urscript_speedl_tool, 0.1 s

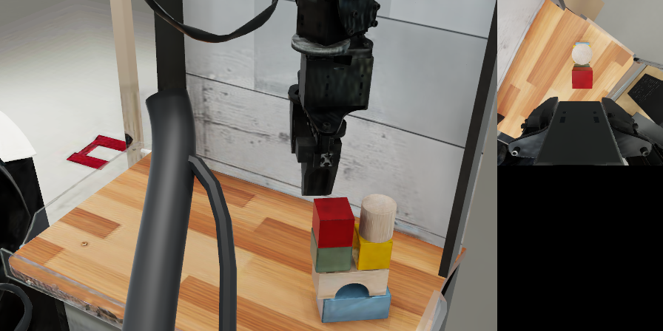R 49 272 431, -1 100 0, 8 0 -100, 55. Camera 436, 0 54 84, 100 0 0

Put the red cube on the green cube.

speedl(in_tool([-0.011, -0.012, -0.015, 0.00, 0.01, -0.04]), a=5)
rq_move(0)
